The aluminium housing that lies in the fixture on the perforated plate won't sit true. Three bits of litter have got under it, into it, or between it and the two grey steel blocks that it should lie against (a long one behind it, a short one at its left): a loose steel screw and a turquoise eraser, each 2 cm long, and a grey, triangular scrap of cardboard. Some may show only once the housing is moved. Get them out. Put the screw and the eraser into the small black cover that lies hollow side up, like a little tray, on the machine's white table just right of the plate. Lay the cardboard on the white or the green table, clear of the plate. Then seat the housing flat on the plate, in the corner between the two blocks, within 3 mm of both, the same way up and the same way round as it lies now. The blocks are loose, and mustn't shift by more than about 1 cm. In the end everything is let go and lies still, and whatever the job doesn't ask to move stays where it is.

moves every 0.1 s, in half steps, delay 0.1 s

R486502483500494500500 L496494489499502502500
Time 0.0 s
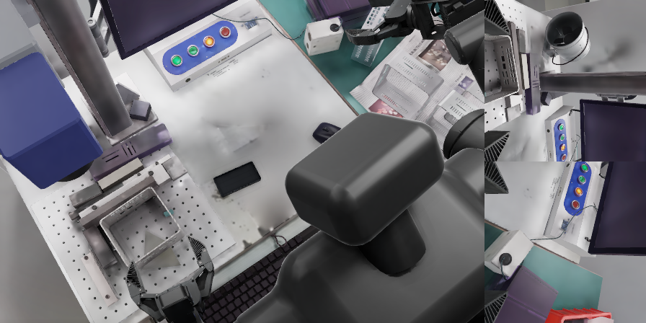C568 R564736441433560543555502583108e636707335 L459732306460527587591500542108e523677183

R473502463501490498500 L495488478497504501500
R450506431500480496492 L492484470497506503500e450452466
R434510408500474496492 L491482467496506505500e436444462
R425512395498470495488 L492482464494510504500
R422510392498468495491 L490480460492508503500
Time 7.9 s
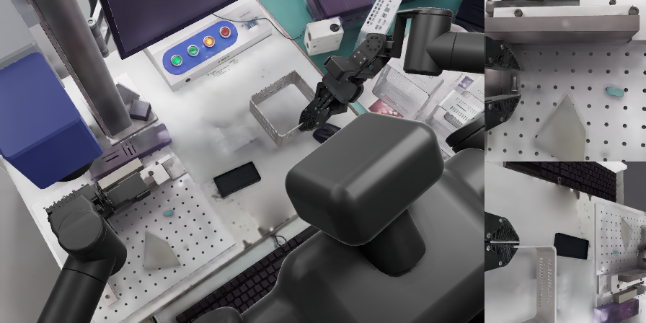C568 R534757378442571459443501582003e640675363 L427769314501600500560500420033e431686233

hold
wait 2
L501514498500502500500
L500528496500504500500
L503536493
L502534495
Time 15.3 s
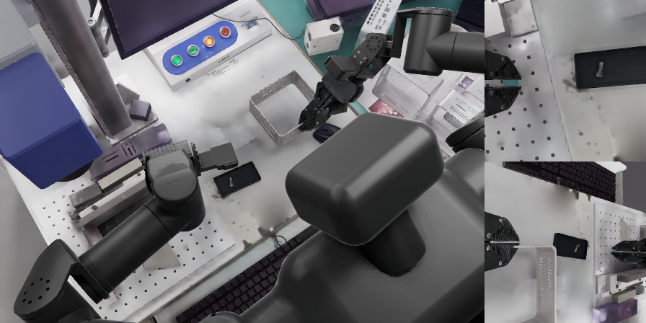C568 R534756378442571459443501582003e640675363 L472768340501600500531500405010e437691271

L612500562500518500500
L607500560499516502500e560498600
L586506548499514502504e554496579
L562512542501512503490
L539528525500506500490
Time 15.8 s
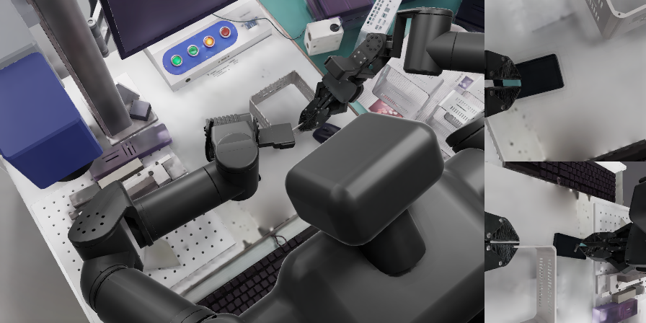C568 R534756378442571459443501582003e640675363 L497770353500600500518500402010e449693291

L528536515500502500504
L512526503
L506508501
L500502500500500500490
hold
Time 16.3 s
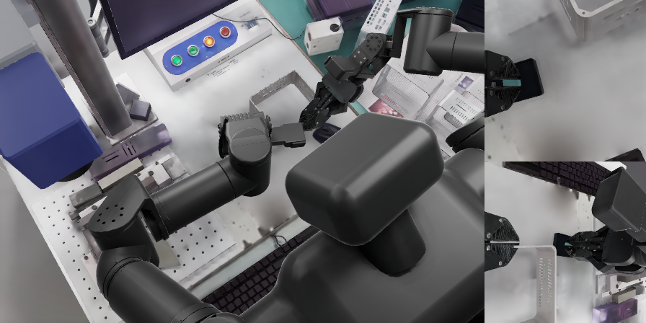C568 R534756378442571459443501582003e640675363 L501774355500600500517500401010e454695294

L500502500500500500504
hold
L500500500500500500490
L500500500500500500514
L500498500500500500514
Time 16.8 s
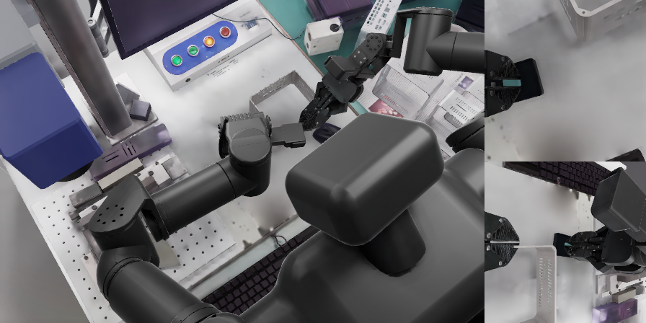C568 R534756378442571459443501582003e640675363 L501774355500600500517500401011e453695293

L493482492500508500511
L485466484500516500500
L471470476502524501507
L468480470502530501506
L452494452499534502513
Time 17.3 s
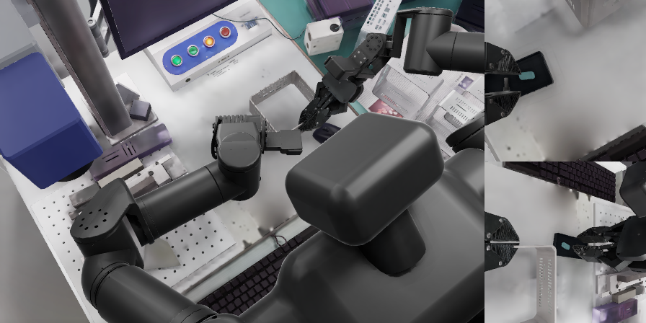C568 R534756378442571459443501582003e640675363 L497769351501600500500500400026e445690287

L441500442499538502511
L425504424499544502519
L417504416500550500515
L411506411500552500522
L411504411499552502516
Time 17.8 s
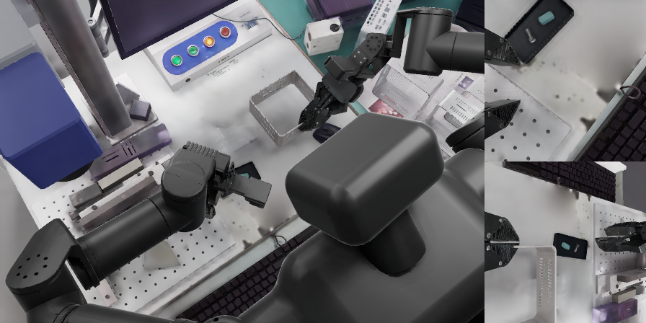C568 R534756378442571459443501582003e640675363 L479771332501600500457501410050e430680267

L410504413499550502522e463430413
L411504416499550502515e473434420
L409504419500548504520
L415506422501544503514
L435504440499532502514
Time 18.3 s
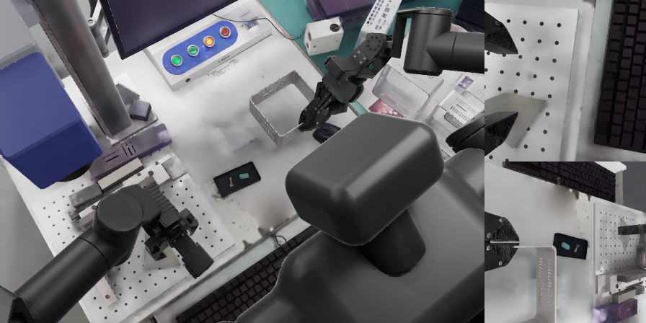C568 R534756378442571459443501582003e640675363 L459772310501600500420501440079e423667248

L451500458499522502508
L477498483500512500505
L488500497
L497500503
hold
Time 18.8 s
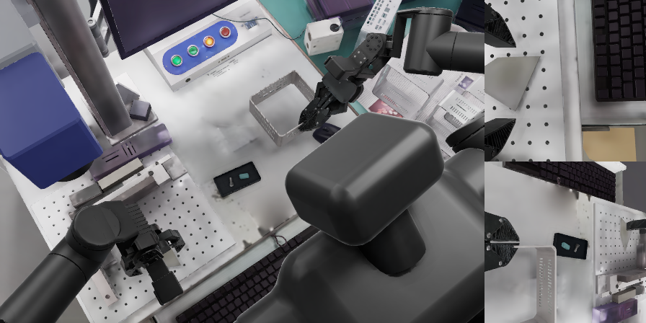C568 R534756378442571459443501582003e640675363 L453773304500600500415500448087e423664242

hold
L497510501
L498522499
L499528497
L499526497
L499518497
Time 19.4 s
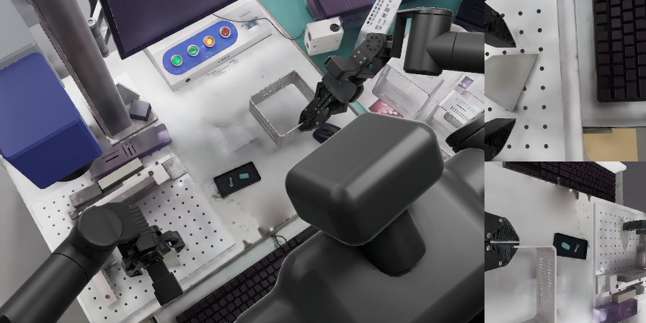C568 R534756378442571459443501582003e640675363 L453777304500600500414500448087e423665243

L499510497
L500504500500498500480
L500502500502498501480
L500502500500500500484
L503502499500500500494
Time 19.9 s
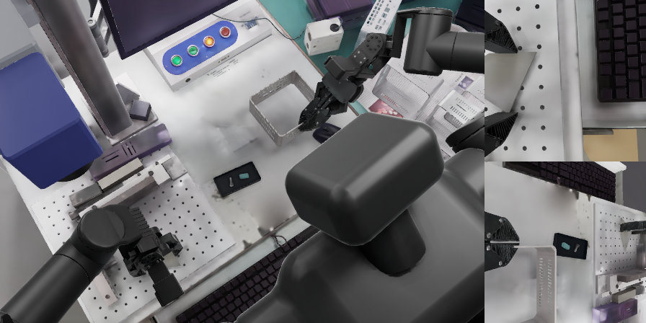C568 R534756378442571459443501582003e640675363 L453778304500600500415500448075e423666243

L503502499500500500494
L501502498500500500493
hold
L501502498500500500504
L506480501500492500500
L512458503500484500490
L530452520502474501490
L548456530502468501504
L581476539501464498500
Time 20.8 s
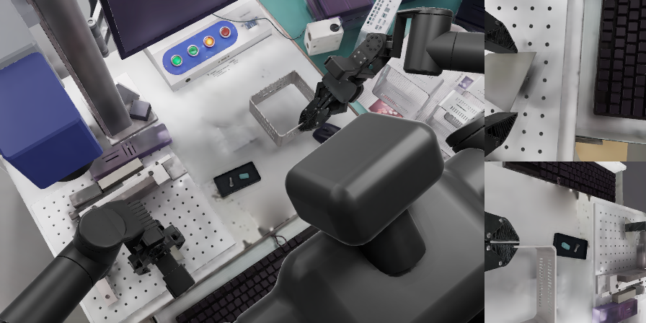C568 R534756378442571459443501582003e640675363 L458770307499600500426499433074e423667245

L603492549501462498500
L620500550499460497500
L624500552499458497500
L627500554501458498500
L628498552499458497500e559568626
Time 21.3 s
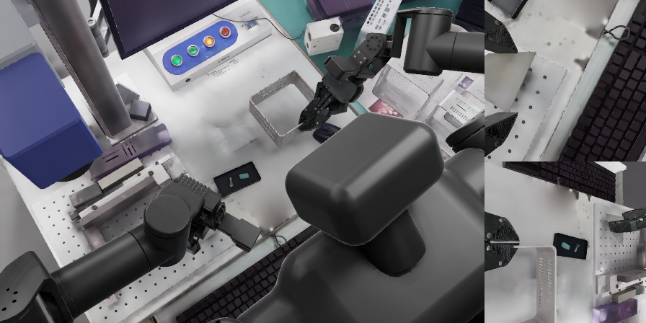C568 R534756378442571459443501582003e640675363 L485769322499600500459500409074e429678263

L612502544500460496500e566558611
L590506539501464498500
L561526526498478499500
L545542518
L518550508
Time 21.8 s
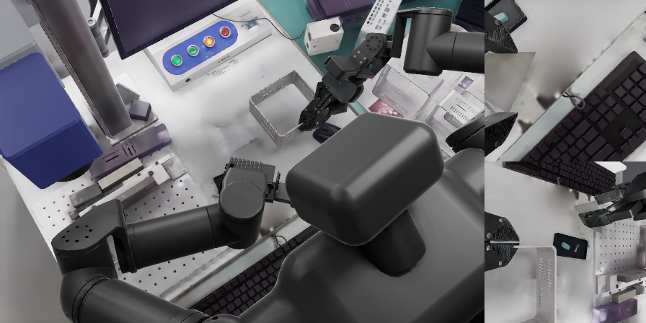C568 R534756378442571459443501582003e640675363 L505774331500600500482500402074e442691283

L511550501
L504530495
L503510497
hold
hold
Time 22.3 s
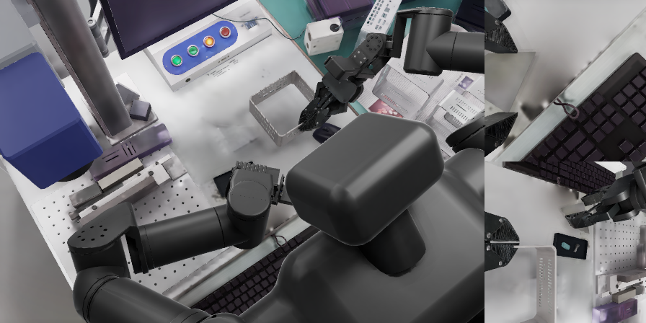C568 R534756378442571459443501582003e640675363 L507780331500600500482500402074e445695284

hold
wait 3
L500498500500500500514
L501498498500500500513
L496478494500496500510
L494456489498490499500
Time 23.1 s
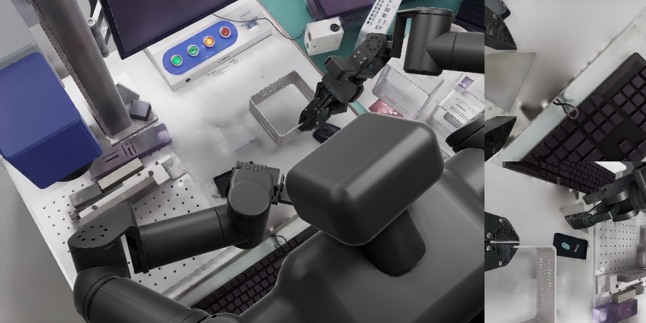C568 R534756378442571459443501582003e640675363 L507779330501600499483499401086e444694283

R483500484 L466442487499480497500
R468500468 L446436484500472496500
R440498438 L411442477500468496500
R422498420 L394448476500466496500
R409494406 L382450470498464495507
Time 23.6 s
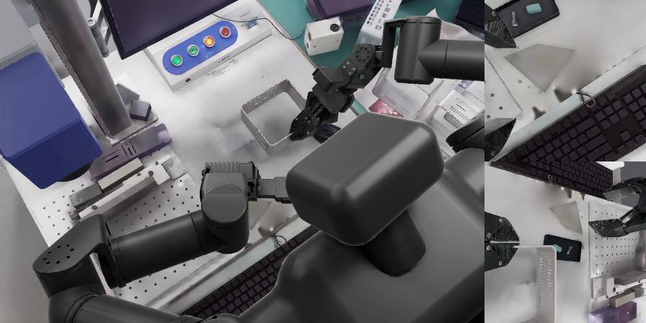C568 R524757368443572460444502583003e636681363 L490765325504600498507498400086e435687271

R405494404 L387450468498466495507
R404492401 L388452460498466495508
R402492401 L392452453498466495505
R401492404e420584483 L395452446497464497506
R398492405e407582477 L398450440497462497500
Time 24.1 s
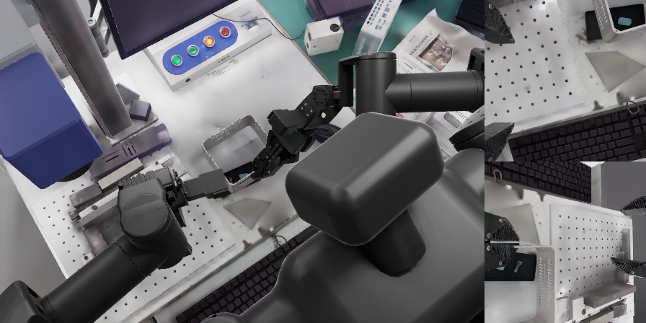C568 R501758345443572461444501583003e621698361 L462753313511599496538493408096e426675242

R394494405 L404452432500462496505
R393496412 L404454426499464497500e510418390
R390500417 L410454417497464497505e520414397
R391500422 L409452419499464497500
R392502424 L411454420498466499505
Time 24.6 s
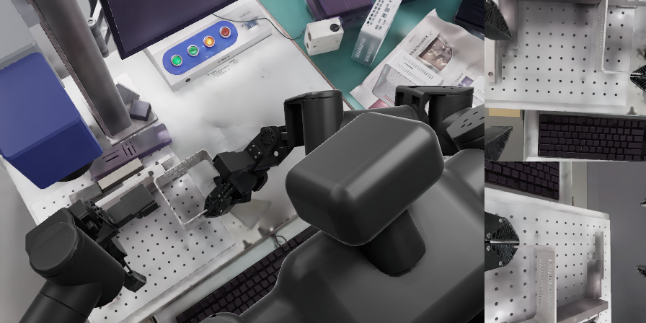C568 R475758324443571459444501583003e594713355 L440741293518598498565487425103e429658217

R392504429 L416456420498468499500
R406512437 L435468440498474499500
R417516447 L451476458498482499500
R433522459 L479488479500492500500
R444520468 L488496492
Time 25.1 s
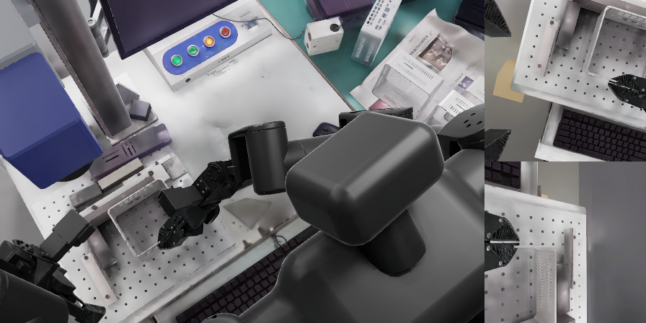C568 R452762309442571459443501582003e572716347 L426734279519598500578485439106e437647204

R461522484
R472522494
R480516500
R483510499e484488510
R487506499e488488517
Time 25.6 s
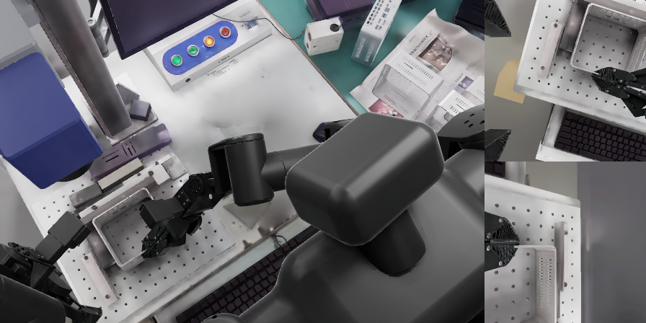C568 R445766307442570459443501582003e565716344 L426734279519598501578485439106e437647203

R495506502
R497506503
R497506503
R498504504502502501518
R499504502502502501518e498492514
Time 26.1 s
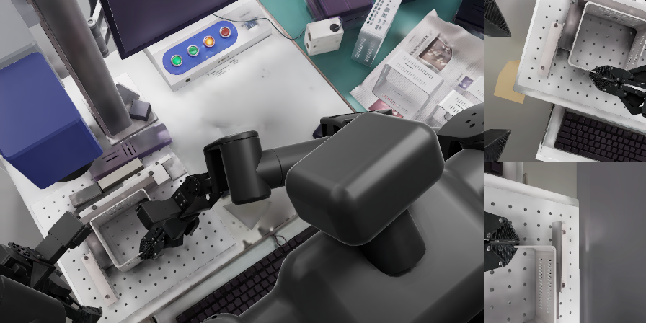C568 R445766307442570459443501582006e564714346 L426734279519598501578486439106e437647203

R499504502502502501514e498490514
R500504504503498499505
hold
hold
hold
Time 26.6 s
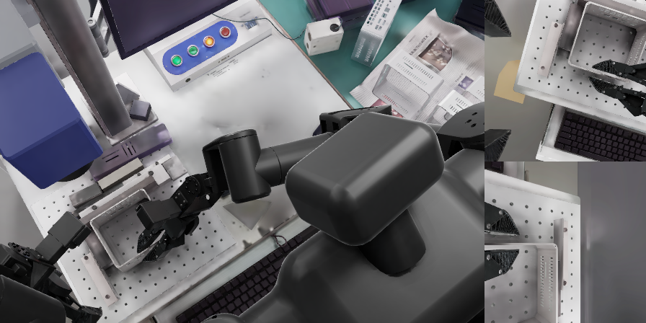C568 R445767307442571459443501582019e563713347 L426734279519598501578486439106e437647203

hold
hold
hold
hold
R507484503500502500507
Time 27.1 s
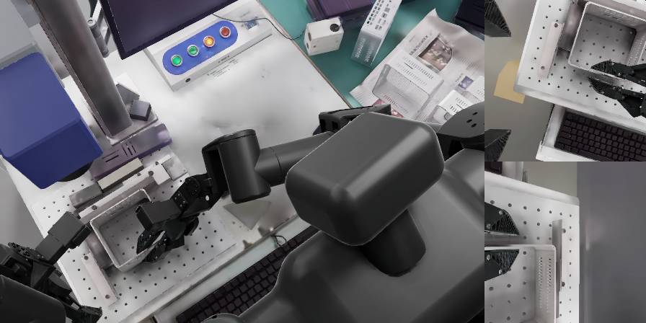C568 R445767307442571459443501582019e564713348 L426734279519598501578486439106e437647203

R513468506500502500507
R526446514499500502514
R544438524499500502511
R557436535502500501514
R564438533502500501509e550484545
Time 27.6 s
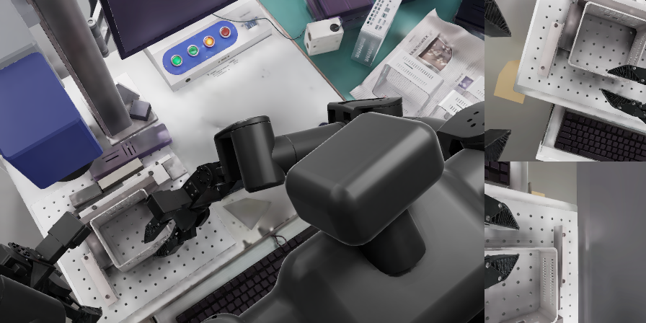C568 R454756311442571460443501582036e569712353 L426734279519598501578486439106e437647203

R549452527499500502509
R532466526501500503505
R517482512
R505492502
hold
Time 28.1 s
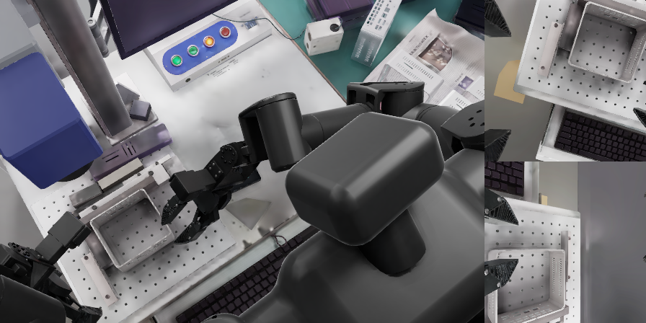C568 R462749315442571460443500582044e576710359 L426734279519598501578486439106e437647203

hold
hold
hold
hold
hold
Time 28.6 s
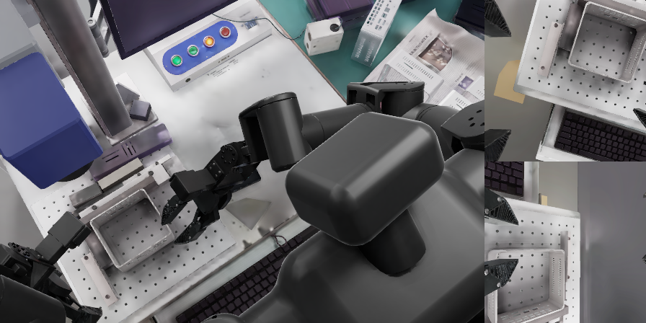C568 R462748315442571460443500582044e576710359 L426734279519598501578486439106e437647203

hold
hold
hold
hold
hold
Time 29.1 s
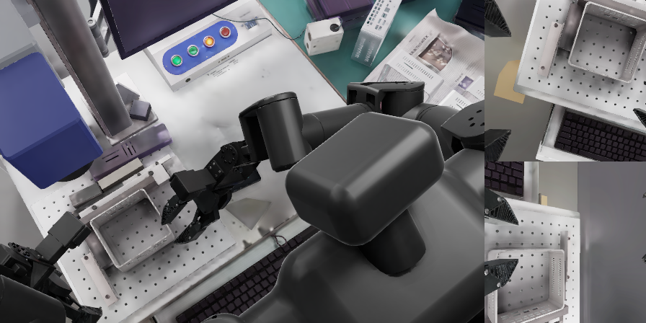C568 R462748315442571460443500582044e576710359 L426734279519598501578486439106e437647203

hold
hold
hold
hold
hold
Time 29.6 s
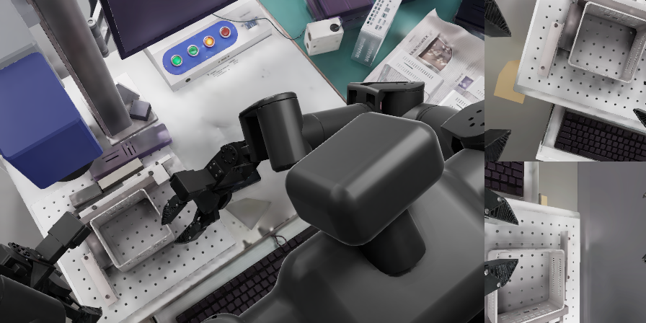C568 R462748315442571460443500582044e576710359 L426734279519598501578486439106e437647203

done
